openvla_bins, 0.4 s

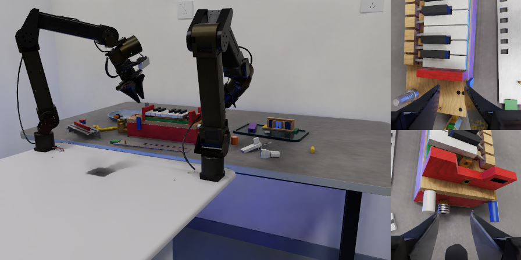R 57 -49 1218, -45 54 72, 37 -62 69, 35. L -206 -117 1287, 40 84 36, -34 50 -80, 27. Camera 371, -1 -97 -26

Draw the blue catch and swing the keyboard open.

123 131 113 140 123 132 121 115 138 125 135 131 131 78
